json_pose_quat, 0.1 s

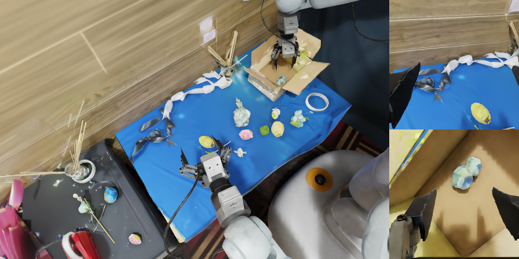R 529 -210 88, -27 1 -96, 66 73 -18, 60. L 421 341 277, 93 -24 -27, -25 -97 -1, 92. Camera 192 471 897, 38 -22 -90, -61 -79 -6
{"right": {"position": [0.529, -0.210, 0.088], "rotation": [0.129, -0.366, -0.920, 0.047], "gripper": 0.060}, "left": {"position": [0.421, 0.341, 0.277], "rotation": [0.071, 0.792, -0.102, 0.598], "gripper": 0.092}}

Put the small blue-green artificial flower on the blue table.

{"right": {"position": [0.529, -0.212, 0.081], "rotation": [0.130, -0.373, -0.917, 0.050], "gripper": 0.059}}
